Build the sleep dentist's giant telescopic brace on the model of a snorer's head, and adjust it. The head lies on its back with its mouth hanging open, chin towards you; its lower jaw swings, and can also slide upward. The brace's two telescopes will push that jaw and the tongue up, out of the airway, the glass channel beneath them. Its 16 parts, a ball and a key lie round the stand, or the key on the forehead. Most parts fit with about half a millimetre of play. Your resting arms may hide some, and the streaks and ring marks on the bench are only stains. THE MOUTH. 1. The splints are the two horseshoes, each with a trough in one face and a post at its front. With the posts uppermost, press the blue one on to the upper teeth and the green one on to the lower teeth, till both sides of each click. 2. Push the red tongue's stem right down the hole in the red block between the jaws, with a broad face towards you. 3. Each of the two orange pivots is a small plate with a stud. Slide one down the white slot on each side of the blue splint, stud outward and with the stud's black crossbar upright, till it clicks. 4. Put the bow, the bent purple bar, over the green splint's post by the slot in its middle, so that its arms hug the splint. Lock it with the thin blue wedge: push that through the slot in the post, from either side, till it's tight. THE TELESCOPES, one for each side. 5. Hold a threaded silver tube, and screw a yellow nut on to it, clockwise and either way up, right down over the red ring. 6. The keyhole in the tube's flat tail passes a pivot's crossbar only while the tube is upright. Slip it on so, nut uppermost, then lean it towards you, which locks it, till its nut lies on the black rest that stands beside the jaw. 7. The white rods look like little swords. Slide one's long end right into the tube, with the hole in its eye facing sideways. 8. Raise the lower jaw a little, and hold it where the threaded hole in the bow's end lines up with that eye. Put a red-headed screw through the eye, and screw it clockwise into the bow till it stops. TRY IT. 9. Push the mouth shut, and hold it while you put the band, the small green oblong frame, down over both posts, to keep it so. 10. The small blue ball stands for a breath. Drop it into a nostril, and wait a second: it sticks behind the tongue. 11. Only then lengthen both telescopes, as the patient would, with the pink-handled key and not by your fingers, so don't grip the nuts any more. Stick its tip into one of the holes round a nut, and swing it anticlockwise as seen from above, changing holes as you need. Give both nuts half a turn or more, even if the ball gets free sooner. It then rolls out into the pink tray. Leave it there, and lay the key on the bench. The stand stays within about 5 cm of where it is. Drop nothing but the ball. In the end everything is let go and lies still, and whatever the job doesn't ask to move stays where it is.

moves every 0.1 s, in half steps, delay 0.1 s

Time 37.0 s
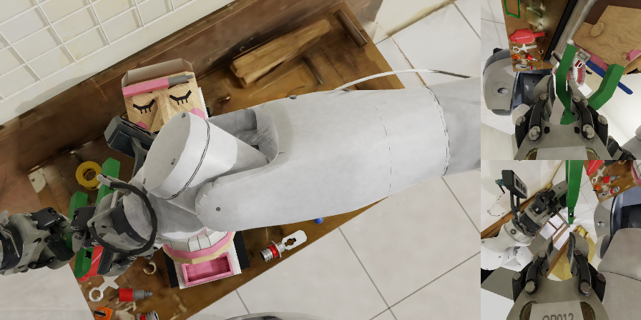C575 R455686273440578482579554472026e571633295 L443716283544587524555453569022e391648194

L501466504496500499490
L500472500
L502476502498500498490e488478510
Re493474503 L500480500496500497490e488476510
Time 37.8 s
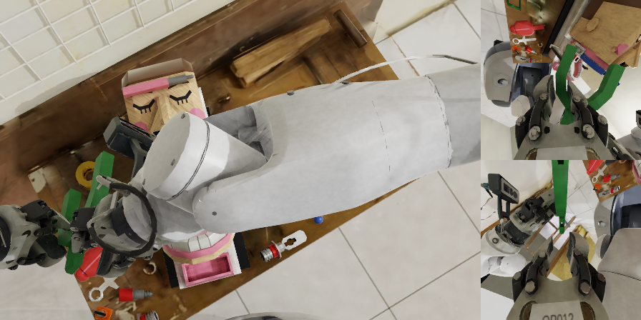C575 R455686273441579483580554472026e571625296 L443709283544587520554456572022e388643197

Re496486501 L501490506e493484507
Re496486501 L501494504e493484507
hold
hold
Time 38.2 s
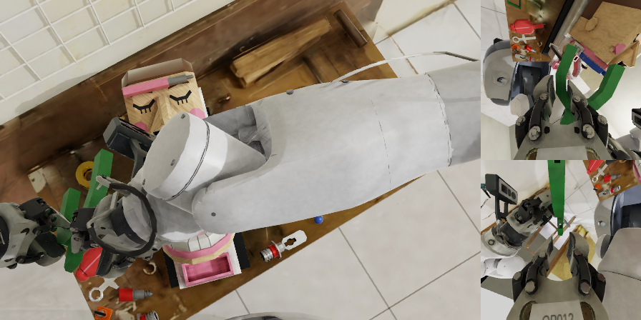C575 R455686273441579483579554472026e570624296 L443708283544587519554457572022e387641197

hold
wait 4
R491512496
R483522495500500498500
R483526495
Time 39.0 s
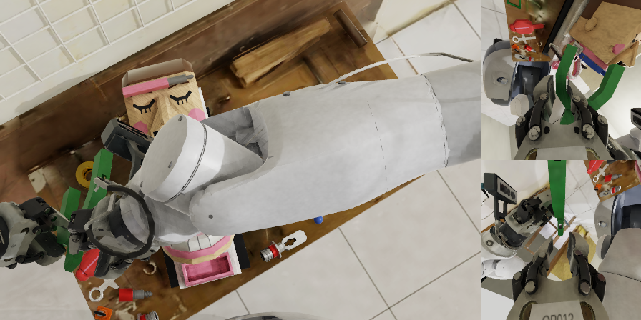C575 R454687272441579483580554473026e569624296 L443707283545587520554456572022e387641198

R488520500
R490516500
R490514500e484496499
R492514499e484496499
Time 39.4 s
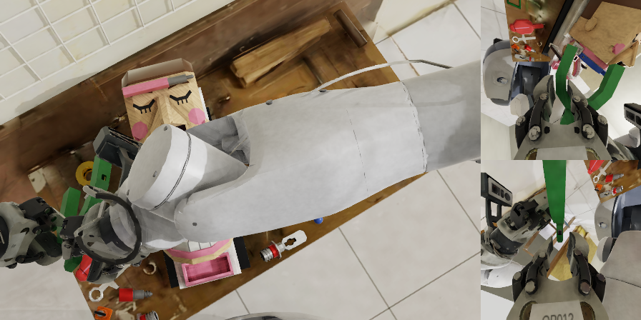C575 R451691271441579482580554472026e565626296 L443707283545587520554456572022e387641198

R494514501
R491514502
R492512501
R496508501
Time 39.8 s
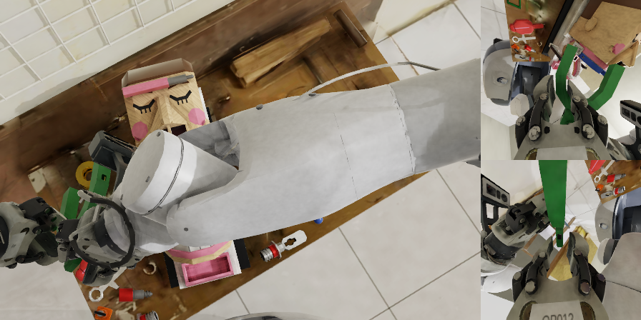C575 R450693271441579483580553473026e563626296 L443707283545587520554456572022e387641198

R498504502
hold
hold
hold
R500502502500500498474
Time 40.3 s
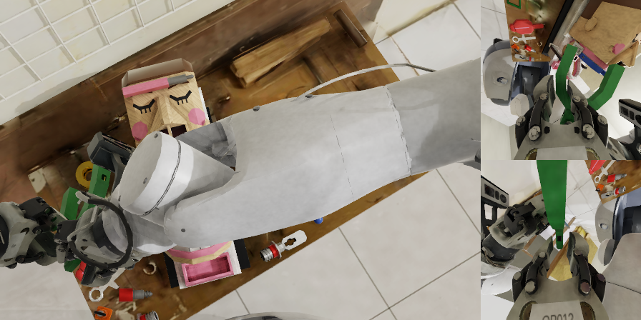C575 R449693271441579483580553473026e563626296 L443707283545587520554456572022e387641198

R500502500500500498474
R502500500500498498486
R502500500500498500488
R502502500500500500488
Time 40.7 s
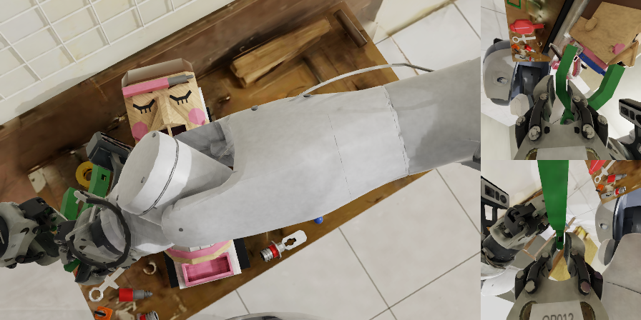C575 R449693271442579483580553473013e562626296 L443707283545587520554456572022e387641198

R502502500500500498488
hold
hold
hold
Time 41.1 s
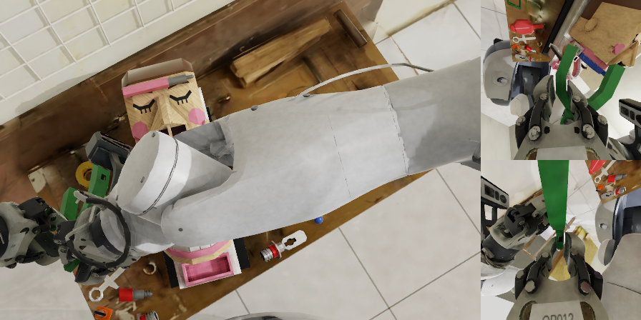C575 R449693271442579483580553473013e562626296 L443707283544587520554456572022e387641198

hold
L500500500500502500514
L500500500500502500514
L500500500500500500511
hold
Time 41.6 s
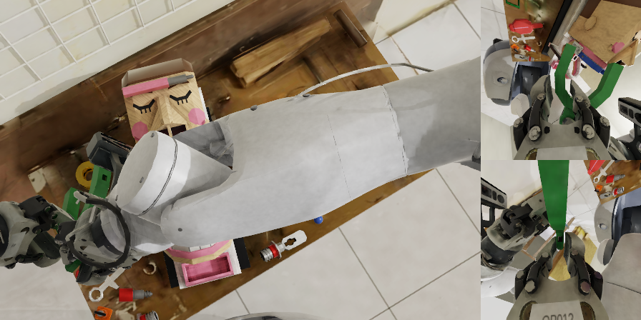C575 R449694271442580483581552473013e562626296 L443707283545587520554456572035e387641198

hold
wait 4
L489474496
L477446494
L478454500
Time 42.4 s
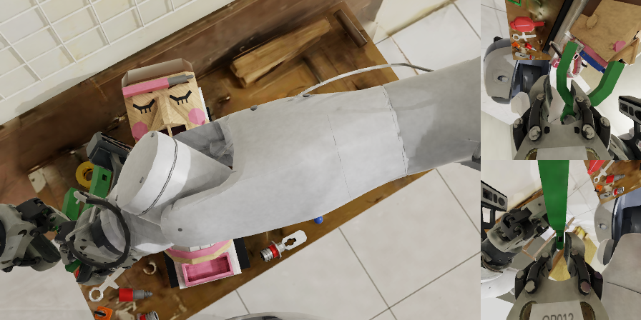C575 R449694271442580483581552473013e563626296 L442705282545587518554457572035e387639197

R525506495493514505490 L495490495509504504500
R551516487484526509490 L512514480515510507500
R565520479481526513490 L522538471519514510500e494482477
R563518479483524513490 L528554471519516508500e497490481
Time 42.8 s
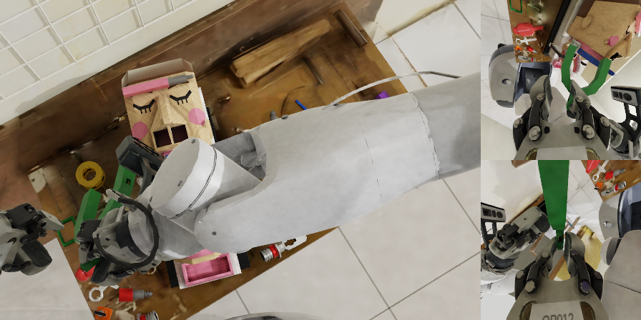C575 R456695271437576485574554460013e571629295 L442703281543587525558453566035e385636193

R548512484488518510490 L526554470511514506500
R548512484487514514490 L525554472513512506500
R555512490488516520490 L531558475519514508500
R552514491489514516490e579538468 L532552469511512504500
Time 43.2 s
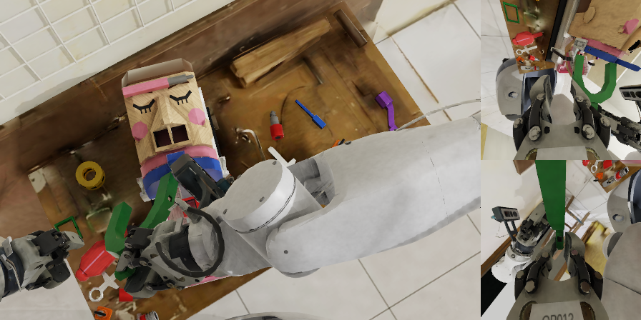C575 R465696269426567488562558447013e587635292 L446713277540586532567449553035e385635190

R558524494489514518490e585540457 L520528479504506501500
R561522501487516526486 L507508495
R565530502487516528485
R555522500488510532488
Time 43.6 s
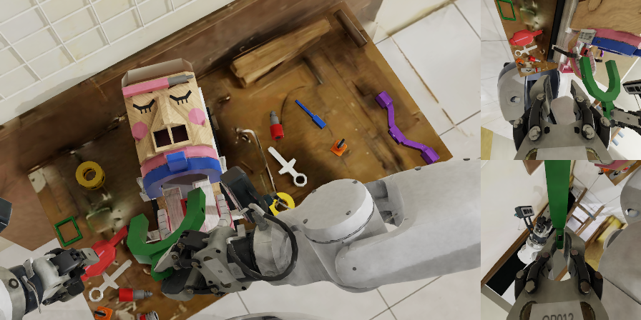C575 R477699269413549492542565436013e605642283 L449718274540585534570448549035e386637189

R545520500488506534488
R539524507490506535488
R528532513493504529490
R517538517494502521490
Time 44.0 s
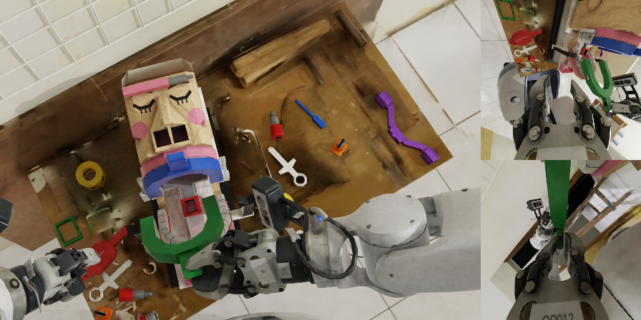C575 R484702270404525492524568431013e613647275 L449718274540585534570448549035e386637189

R509532516495500515490
R504526513499500506490e493524493
R500522512e495518493
R496514509
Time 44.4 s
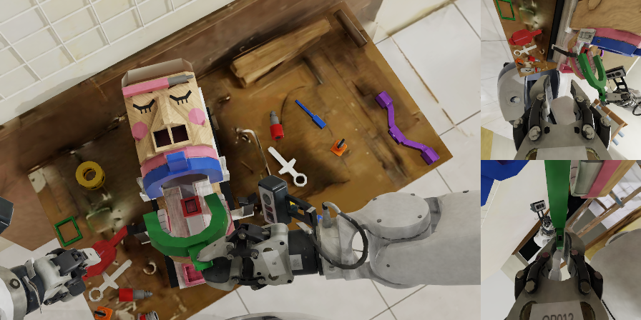C575 R486708273402519492519569430013e613651274 L449718274540585534570448549035e386637189

R495512505
R497510506
R497512506
R497512508
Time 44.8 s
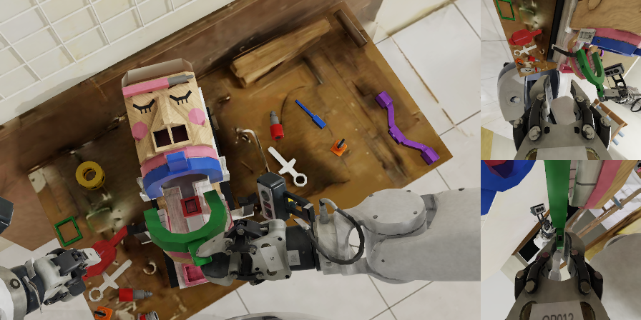C575 R485710274402520492520569430013e611652274 L449718274540585534570448549035e386637189

R497506506
hold
hold
hold
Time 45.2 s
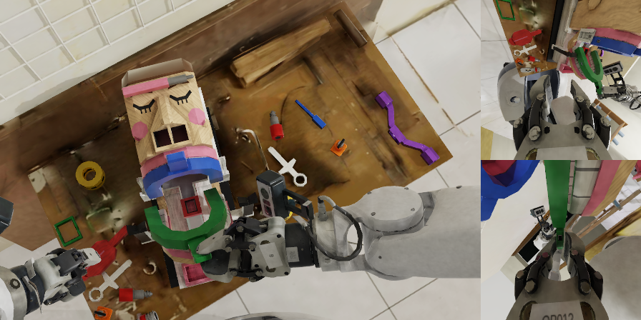C575 R485712275402520492520569430013e611653274 L449718274540585534570448549035e386637189

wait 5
R497508504503504496490
R497516508507508493490
R497520506510508492490
R497520504510508490490
R498512500505504493490
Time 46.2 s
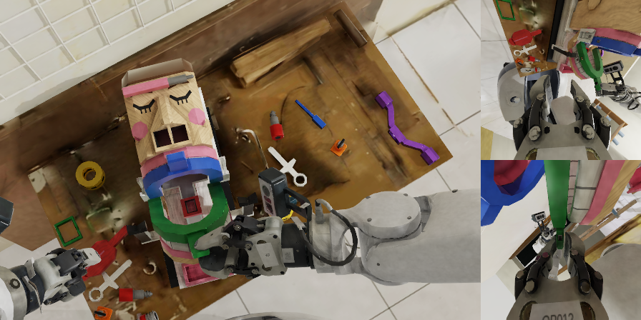C575 R484715277403524498519571433013e610653274 L449718274540585534570448549035e386637189

R501504496
R503504494502500500490
R501506496
R500508498
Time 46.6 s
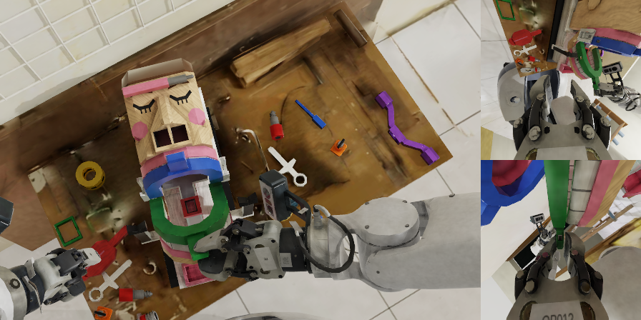C575 R484716276403526500520573434013e610654274 L449718274540585534570448549035e386637189

R500508500
R502508500
R504504499
R507504497
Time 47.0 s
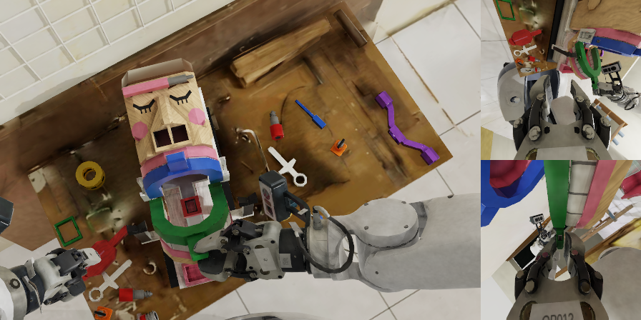C575 R484716277403525500519573434013e610654274 L449718274540585534570448549035e386637189

R505504495
R501502492
R499504494
R501508494
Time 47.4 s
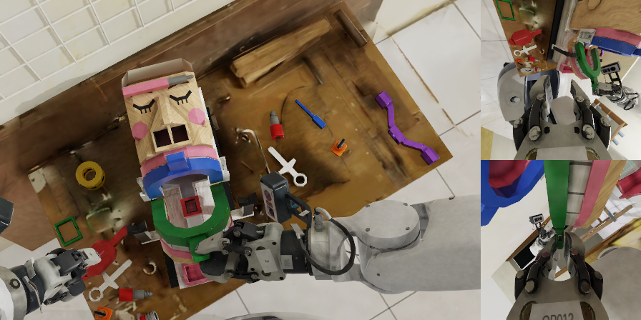C575 R484717276403526500519573434013e610654274 L449718274540585534570448549035e386637189

R501506496
R501506496
R501506496
R501506496
R503506496
R503506496
R503506496
R503506496
R503506496
R501506496
R501506496
R503506496
R503506496
R500500502498500498490
R499496506496500497490
